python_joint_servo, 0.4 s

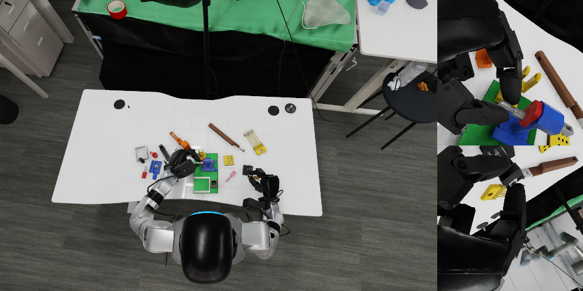R joints 14 -14 -20 23 -53 -52 -32, 243 -177 69, 60 53 -60, 72 -3 69, 17, tips 5 74 132, 3 99 127, -42 45 65. L joints -18 34 -38 5 -2 15 7, 303 59 79, -5 -68 -73, -98 16 -9, 9, tips 16 -78 123, 15 -92 128, -36 -43 61. Camera -3 -33 1091, 36 0 -93, -2 -100 0
right.servo_j([0.239, -0.250, -0.349, 0.398, -0.929, -0.906, -0.555])
right.gripper.move(0.017)
right.move_thumb(0.005, 0.074, 0.132)
right.move_index(0.003, 0.099, 0.127)
right.move_middle(-0.042, 0.045, 0.065)
left.servo_j([-0.309, 0.599, -0.656, 0.094, -0.036, 0.262, 0.129])
left.gripper.move(0.009)
left.move_thumb(0.016, -0.078, 0.123)
left.move_index(0.015, -0.092, 0.128)
left.move_middle(-0.036, -0.043, 0.061)

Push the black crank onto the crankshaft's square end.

right.servo_j([0.287, -0.265, -0.368, 0.339, -0.861, -0.916, -0.499])
right.gripper.move(0.000)
left.gripper.move(0.000)
left.move_index(0.014, -0.092, 0.128)
